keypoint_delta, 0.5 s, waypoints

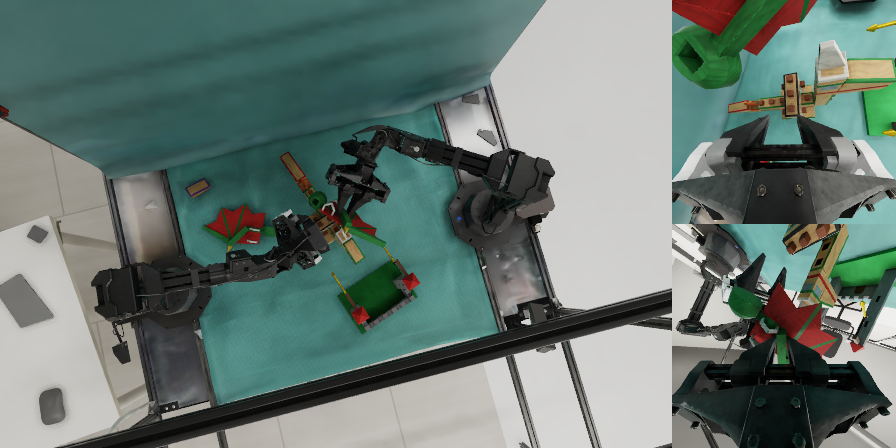R 28 1183 174, -42 48 -77, 88 41 -23, 15. L -55 1307 155, 42 73 53, 52 28 -80, 45. Camera 1495, 1 99 12, 100 -1 0

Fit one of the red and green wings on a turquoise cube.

R493525520554579537525570566 L504514525538481461527518470
